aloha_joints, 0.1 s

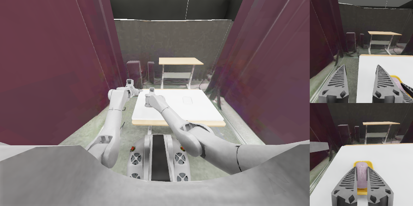R joints -57 16 -27 -67 24 -36 -43, 484 44 54, 82 -3 -58, -5 -100 -2, 39. L joints 67 -1 1 -101 0 55 0, 513 207 142, 89 -3 -45, -3 -100 2, 119. Camera -232 24 576, 78 0 -62, -1 -100 -1
[1.168, -0.019, 0.016, -1.765, -0.002, 0.962, -0.006, 0.99, -0.987, 0.272, -0.471, -1.173, 0.420, -0.632, -0.750, 0.33]

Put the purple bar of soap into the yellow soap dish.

[1.168, -0.019, 0.016, -1.765, -0.002, 0.962, -0.006, 0.99, -0.959, 0.245, -0.508, -1.104, 0.454, -0.568, -0.753, 0.27]
